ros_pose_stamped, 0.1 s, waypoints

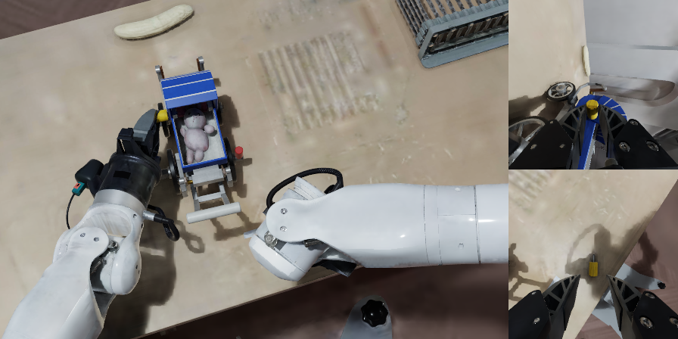R 384 -122 61, 15 -21 -97, -81 -59 0, 41. L 626 62 110, 86 -45 -23, 26 -1 97, 17. Camera 175 26 1003, 35 -9 -93, -26 -97 0
right_pose: {position: {x: 0.3842, y: -0.1223, z: 0.0609}, orientation: {x: 0.885, y: -0.447, z: 0.115, w: 0.059}}
right_gripper: {position: 0.0411}
left_pose: {position: {x: 0.6256, y: 0.0624, z: 0.1101}, orientation: {x: 0.647, y: 0.445, z: 0.292, w: 0.547}}
left_gripper: {position: 0.0171}

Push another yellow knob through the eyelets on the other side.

right_pose: {position: {x: 0.3899, y: -0.1310, z: 0.0260}, orientation: {x: 0.885, y: -0.446, z: 0.119, w: 0.055}}
right_gripper: {position: 0.0401}
left_pose: {position: {x: 0.6250, y: 0.0614, z: 0.1101}, orientation: {x: 0.645, y: 0.447, z: 0.294, w: 0.546}}
left_gripper: {position: 0.0022}
